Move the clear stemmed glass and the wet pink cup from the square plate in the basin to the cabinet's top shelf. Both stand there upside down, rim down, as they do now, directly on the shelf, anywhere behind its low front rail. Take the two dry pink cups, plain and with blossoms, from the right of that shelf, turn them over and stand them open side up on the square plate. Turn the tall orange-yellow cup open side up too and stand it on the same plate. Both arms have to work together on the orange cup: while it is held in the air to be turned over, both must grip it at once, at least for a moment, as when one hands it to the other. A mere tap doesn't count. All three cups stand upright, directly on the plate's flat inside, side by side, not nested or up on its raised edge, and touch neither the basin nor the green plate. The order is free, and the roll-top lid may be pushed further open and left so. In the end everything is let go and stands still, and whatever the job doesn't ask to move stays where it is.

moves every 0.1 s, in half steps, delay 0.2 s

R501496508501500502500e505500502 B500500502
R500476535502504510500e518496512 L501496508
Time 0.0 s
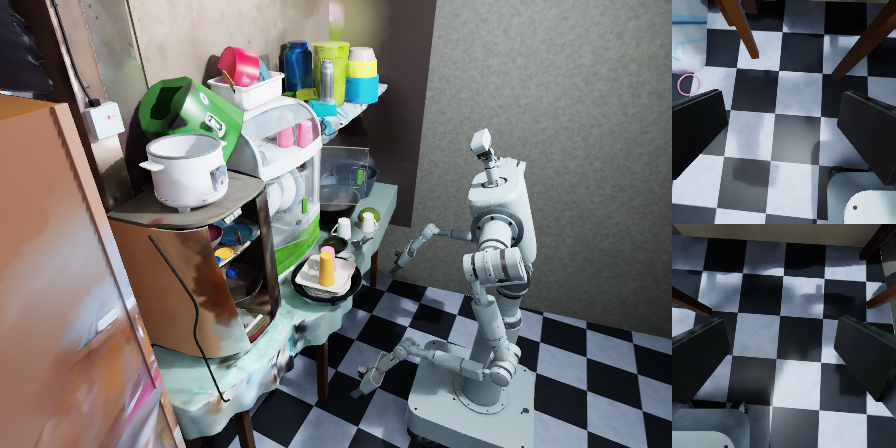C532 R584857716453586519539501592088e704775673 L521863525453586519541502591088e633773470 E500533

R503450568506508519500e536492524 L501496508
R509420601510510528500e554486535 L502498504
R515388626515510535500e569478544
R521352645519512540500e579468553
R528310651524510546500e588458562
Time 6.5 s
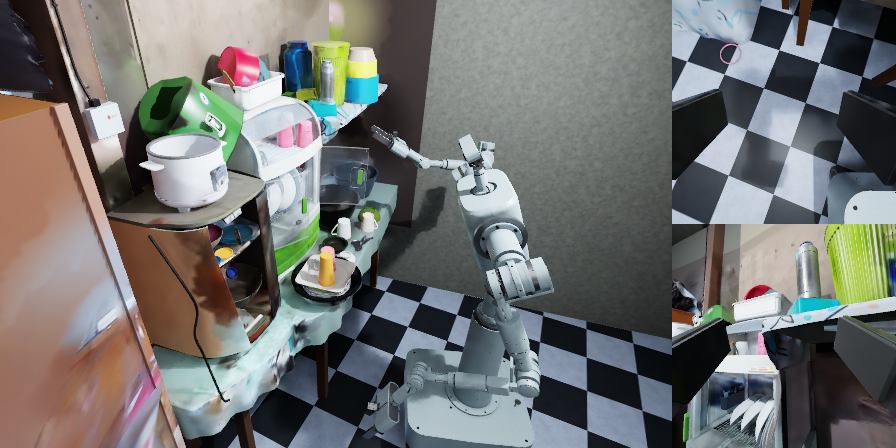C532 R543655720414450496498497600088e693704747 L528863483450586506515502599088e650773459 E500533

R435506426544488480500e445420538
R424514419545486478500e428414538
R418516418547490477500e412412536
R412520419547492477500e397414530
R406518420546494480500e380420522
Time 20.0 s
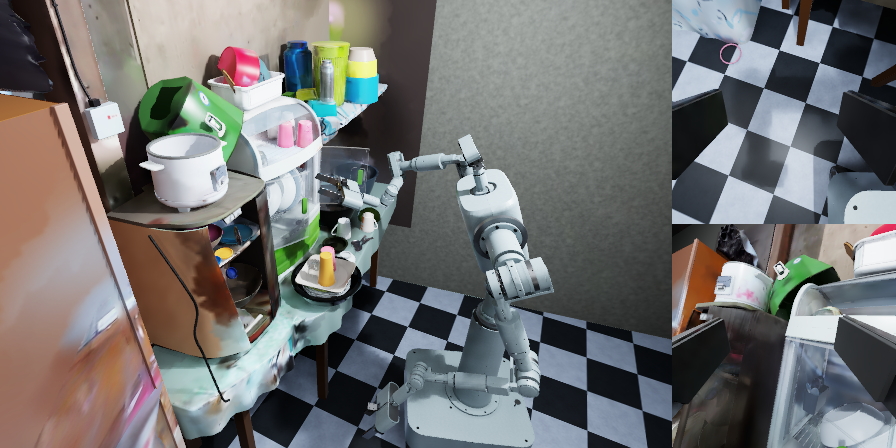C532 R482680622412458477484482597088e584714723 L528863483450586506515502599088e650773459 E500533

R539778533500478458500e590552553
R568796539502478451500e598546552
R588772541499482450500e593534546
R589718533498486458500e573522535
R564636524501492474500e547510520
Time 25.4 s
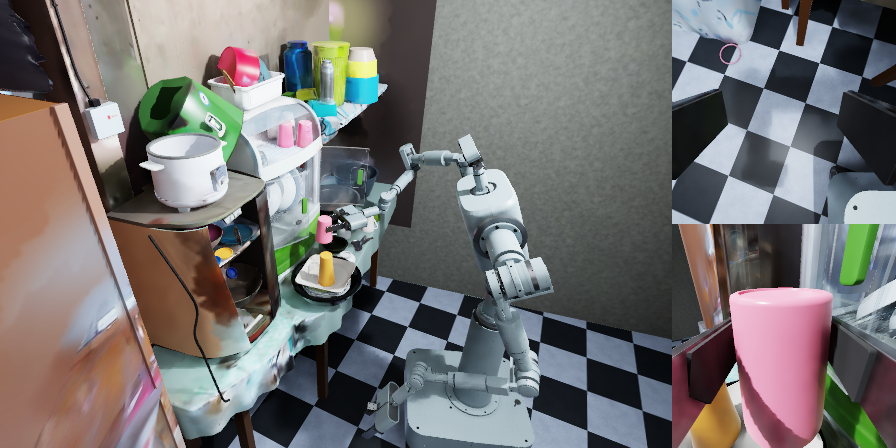C532 R485719635412497452452495588066e603702743 L528863483450586506515502599088e650773459 E500533

R555268503500488526500e543404533
R560320496501490520500e539428523
R542390498502494514500e528458514
R516456502501498506500e511484505
R502492502
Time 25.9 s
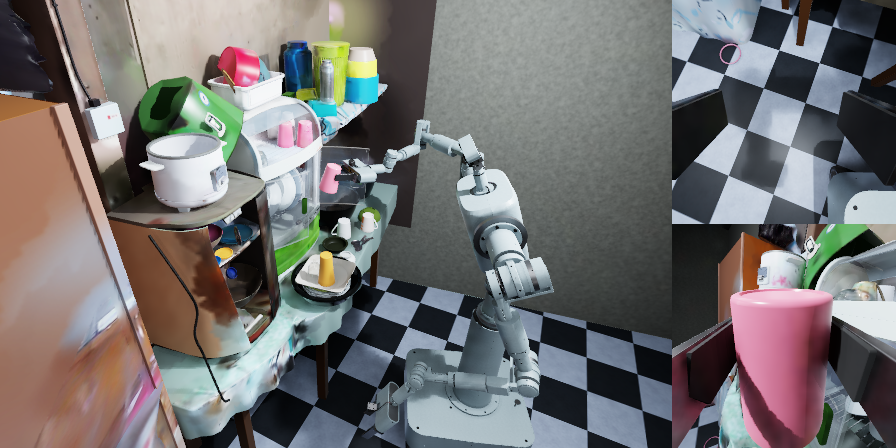C532 R497666635420481443445485582066e610680751 L528863483450586506515502599088e650773459 E500533

hold
hold
hold
R494492499501502504500e494504497
R474468502499508510500e474508487
R448436505498518516500e448510475
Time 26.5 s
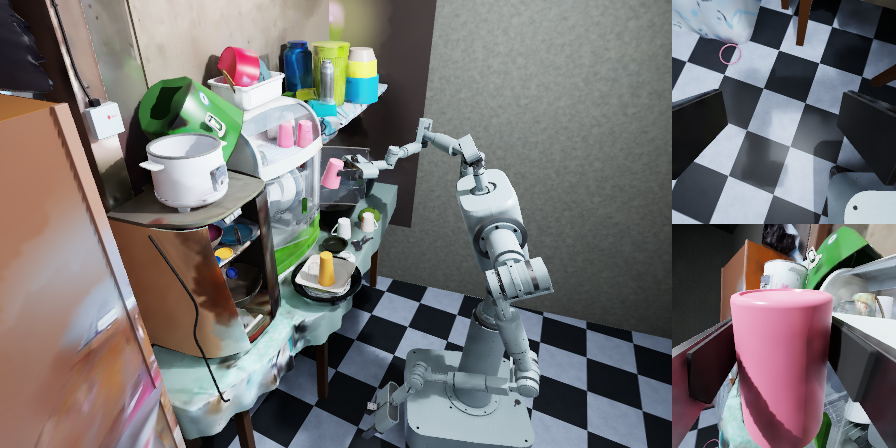C532 R497665636420480444446485583066e609679750 L528863483450586506515502599088e650773459 E500533

R428408508499526522500e426514458
R419388509495532525500e409520444
R413380516491538523500e399524425
R416384524488542518500e395528412
R422400533483546510500e397530397
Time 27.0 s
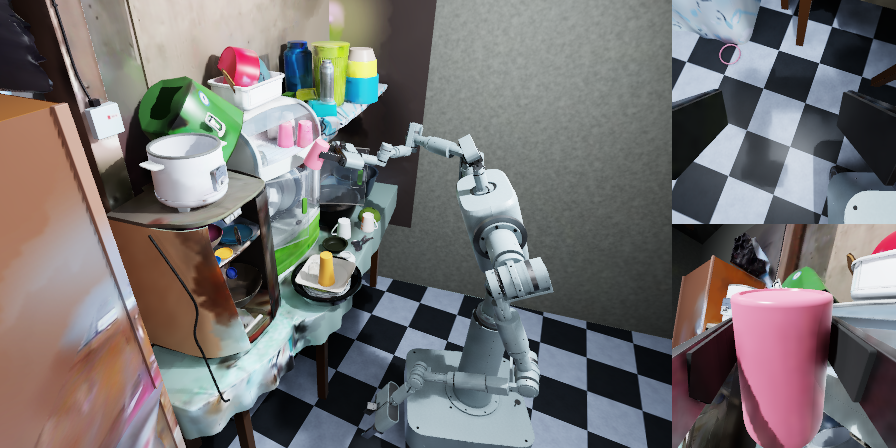C532 R477639640413461468475479594066e592684738 L528863483450586506515502599088e650773459 E500533

R429422540480548501500e403530386
R437458539478546489500e415530381
R449492537477540481500e429528383
R457522528478534475500e444526387
R467542523482528470500e457522397
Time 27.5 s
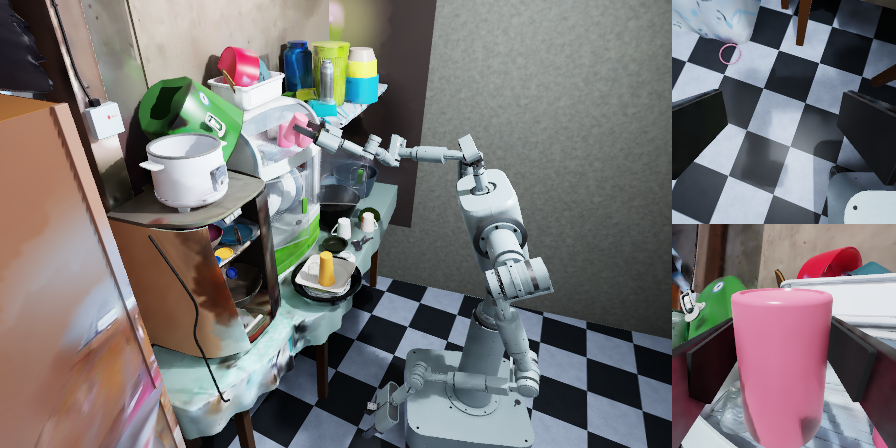C532 R460622652409461512516493598066e570690713 L528863483450586506515502599088e650773459 E500533

R475550508484520472500e470518411
R486544502489514477500e481512434
R494528497494508487500e491506461
R497510496e496502484
hold
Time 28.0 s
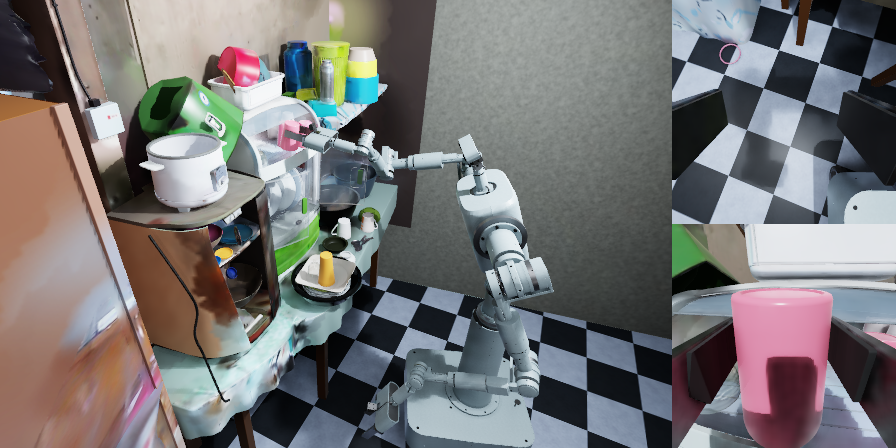C532 R452633657408487537537499593066e560695690 L528863483450586506515502599088e650773459 E500533

hold
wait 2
R490502503
R479506509502500502500
R475508509
R475508509500500502500
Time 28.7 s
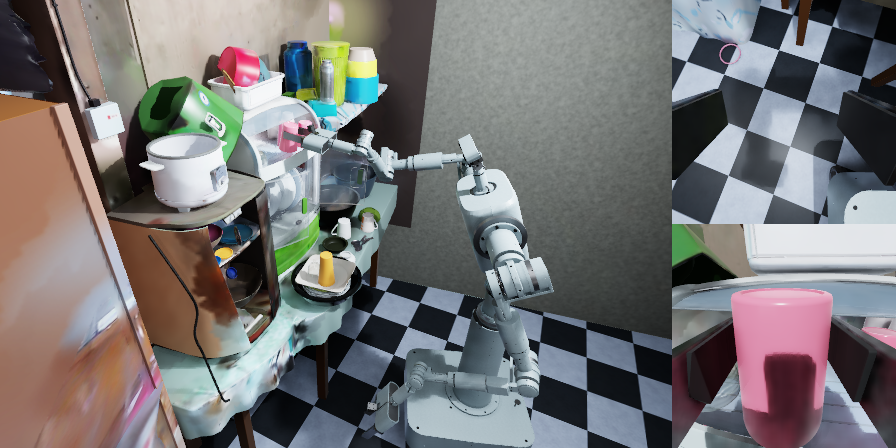C532 R450634657408486537537499593066e560696689 L528863483450586506515502599088e650773459 E500533

R477508509501500504500
R487506506
R489512506500500498500
R485518506497500496500
R485520508497500494500
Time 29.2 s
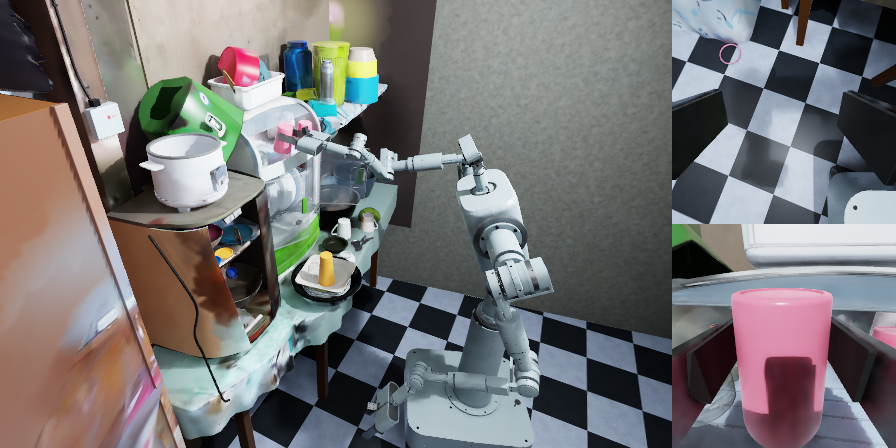C532 R445636659408485537537499593066e560697689 L528863483450586506515502599088e650773459 E500533

R485520506497500494500
R487518506
R487516506497500494500
R483518508495500491500
R481516509495500493500
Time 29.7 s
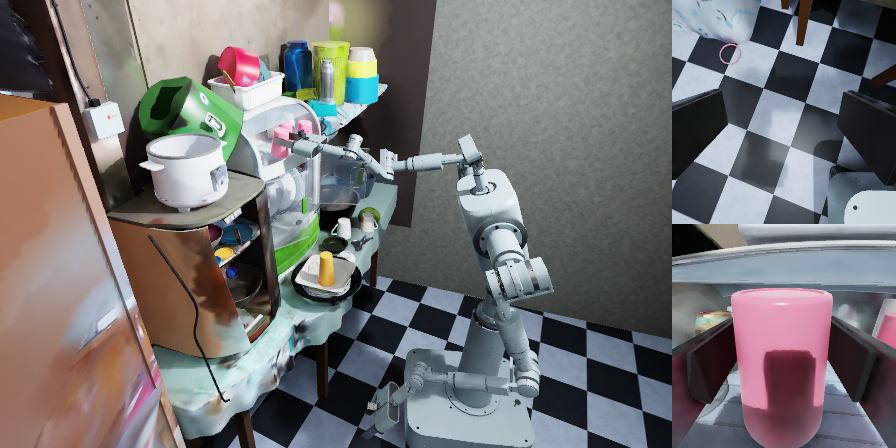C532 R440643661408491537537499593066e560698688 L528863483450586506515502599088e650773459 E500533

R485512508495500495500
R481508509497500494500
R477504509497500496500
R475504511497500496500
R475504511
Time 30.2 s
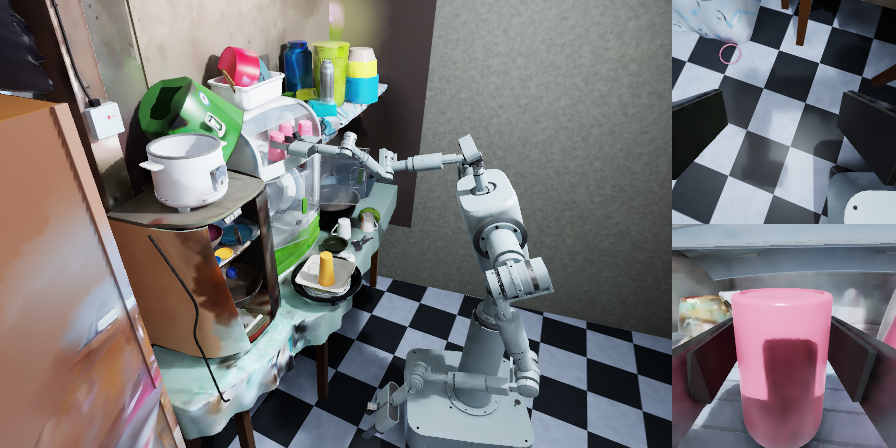C532 R436646664407497538538500593066e559696687 L528863483450586506515502599088e650773459 E500533

R483504508498502498500
R485500508
R477498509
R475498509500500498500
R475500511
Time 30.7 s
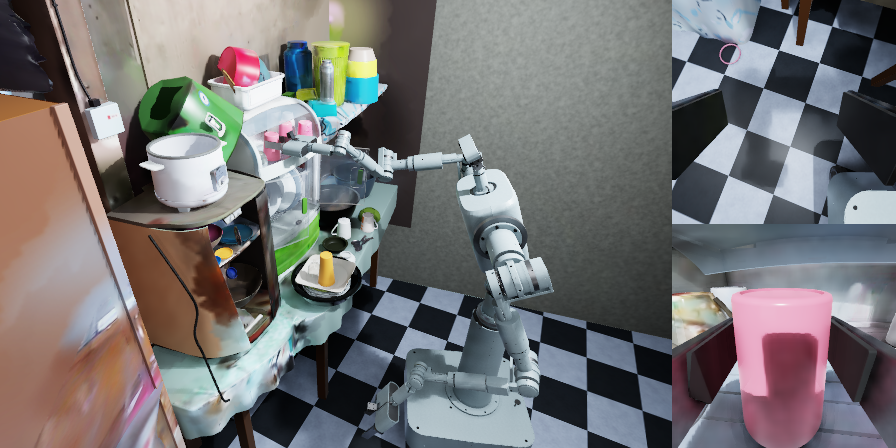C532 R429647667408500538538501592066e558694685 L528863483450586506515502599088e650773459 E500533

R477498509
R483498508
R485500506
R483504506
R490504503
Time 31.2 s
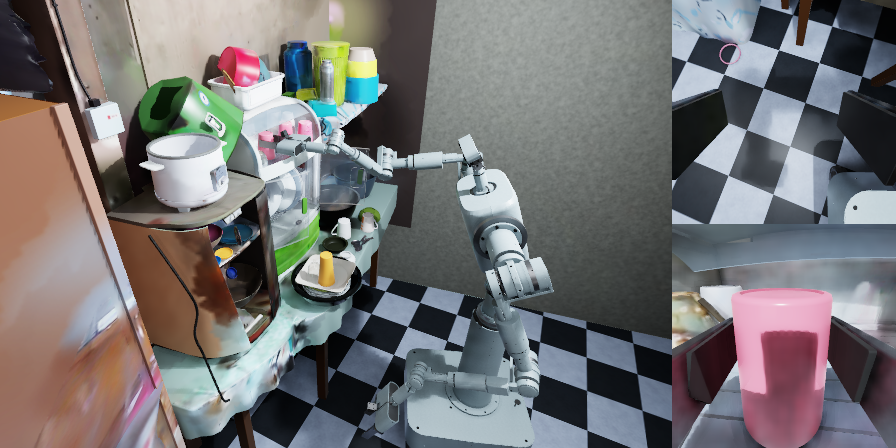C532 R423647669408501538538501592066e558691683 L528863483450586506515502599088e650773459 E500533

R500500500
R500500500500500500520
R500500500500500500520
R502498500500498500507
hold
